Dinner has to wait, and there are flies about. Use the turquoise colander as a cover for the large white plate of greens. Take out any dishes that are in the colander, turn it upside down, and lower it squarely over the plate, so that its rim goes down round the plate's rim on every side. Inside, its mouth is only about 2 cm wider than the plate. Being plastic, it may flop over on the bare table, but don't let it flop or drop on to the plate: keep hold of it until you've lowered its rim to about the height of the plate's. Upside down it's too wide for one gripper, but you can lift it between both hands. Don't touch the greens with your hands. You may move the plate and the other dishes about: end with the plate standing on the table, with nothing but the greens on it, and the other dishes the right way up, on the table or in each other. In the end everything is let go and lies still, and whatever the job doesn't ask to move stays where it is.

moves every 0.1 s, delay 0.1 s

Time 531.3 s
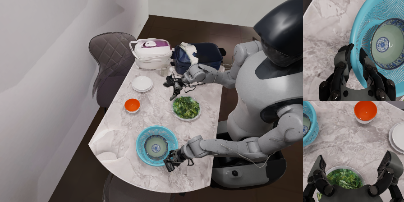C554 R524745440423560478471499596121e642739470 L523774334440580494457474586029e639735338

L499499501500500500507e500500495
L499498500
hold
hold
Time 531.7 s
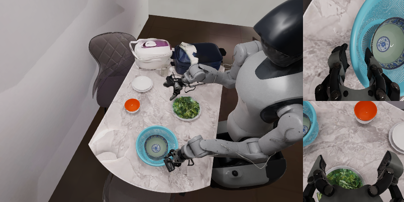C554 R524745440423560478471499596121e642739470 L523774334440580493457475586036e638735336

hold
L501484497498503499500
L503469493496507497500
L498461492493510497500
L495464495492511497500
L487479506491514496500
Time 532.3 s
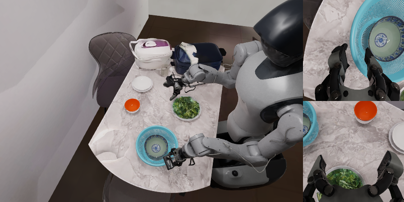C554 R524745440423560478471499596121e642739470 L524762332444583495467483593036e633733331

L481492513490516495500
L480502517491515494500
L481502514492512495500
L485503512494509495500
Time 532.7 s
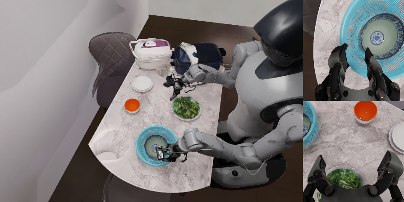C554 R524745440423560478471499596121e642739470 L516761338450586496486497599036e623729328

L491501508497505497500
L493501507497504498500
L493502507497505498500e488493495
L493502508497505498500e488492494
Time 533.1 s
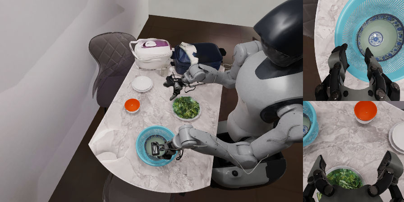C554 R524745440423560478471499596121e642739470 L513761342453588496494502600036e617726328

L493501504497504498500
L494502503497504498500
L494502504498504498500
L495502506498504498500
